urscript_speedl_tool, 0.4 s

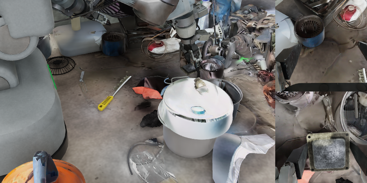R 224 743 1149, 25 97 6, 40 -5 -91, 65. L -155 660 1379, 40 66 63, 84 1 -54, 86. Camera 904, 0 60 80, 100 0 0

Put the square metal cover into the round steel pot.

speedl(in_tool([0.063, 0.097, 0.024, -0.08, 0.01, 0.04]), a=5) # right
rq_move(197) # right
speedl(in_tool([-0.002, 0.002, 0.002, 0.00, 0.01, 0.01]), a=5) # left
rq_move(38) # left
